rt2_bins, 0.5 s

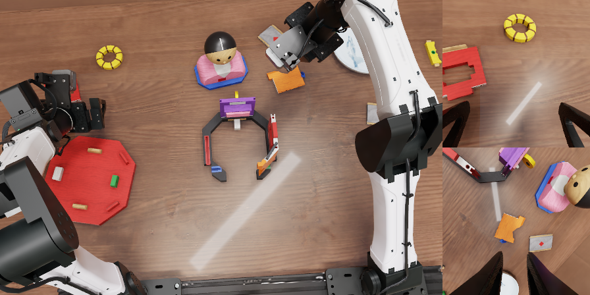R 456 -114 185, 11 24 -96, 76 60 24, 26. L 425 362 69, 68 -19 -71, -12 -98 14, 92. Camera 30 52 850, 33 0 -94, -6 -100 -2

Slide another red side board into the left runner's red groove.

0 146 128 93 175 152 121 186 150 171 124 149 120 177 0
